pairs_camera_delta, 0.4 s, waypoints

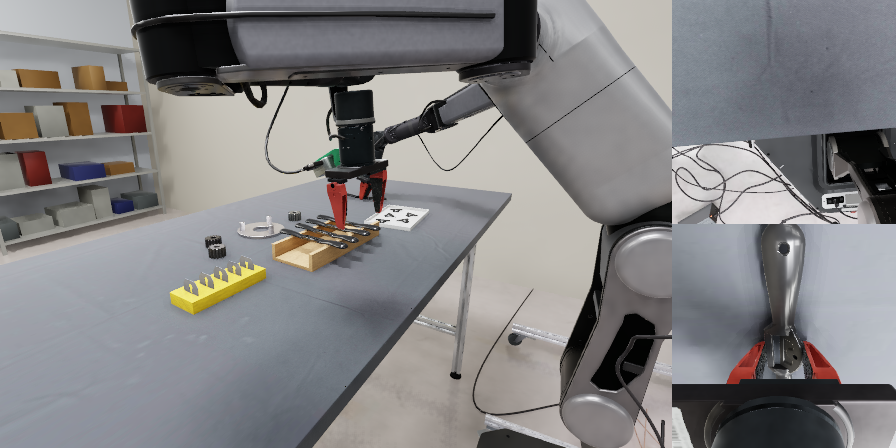R 116 -114 1480, -22 89 40, -55 23 -81, 35. L 44 -18 619, 9 95 31, 64 -29 71, 98. Camera 353, 0 -95 -30

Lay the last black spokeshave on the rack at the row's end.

R: position x=-6 y=-46 z=-45 rotation rx=+0.8 ry=+0.1 rz=+1.2 grip=-12
